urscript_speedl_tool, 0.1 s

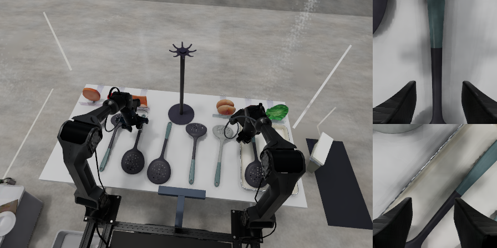R 306 819 455, 16 99 5, 77 -16 61, 41. L -220 833 502, 7 100 -4, 100 -7 -5, 45. Camera 913, 2 84 54, 100 -3 0

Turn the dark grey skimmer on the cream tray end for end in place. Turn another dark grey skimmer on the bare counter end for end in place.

speedl(in_tool([-0.033, 0.100, 0.030, 0.17, 0.05, 1.52]), a=5) # right
rq_move(147) # right
speedl(in_tool([0.000, 0.000, 0.000, 0.00, 0.00, 0.00]), a=5) # left
rq_move(136) # left
